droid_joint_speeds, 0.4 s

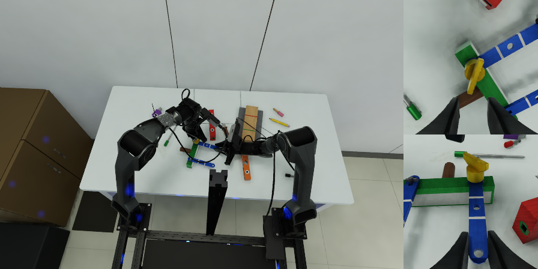R joints 20 119 -42 -63 -55 16, 305 -24 48, 23 86 -46, 97 -26 -1, 18. L joints -34 112 -87 1 69 10, 322 89 111, -2 2 -100, -72 -69 1, 26. Camera -179 21 1016, 49 3 -87, 4 -100 -1

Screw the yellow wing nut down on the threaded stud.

[0.00, 0.00, 0.00, 0.00, 0.00, 0.00, 1.00, 0.01, 0.05, 0.01, -0.01, -0.05, 0.51, 0.74]
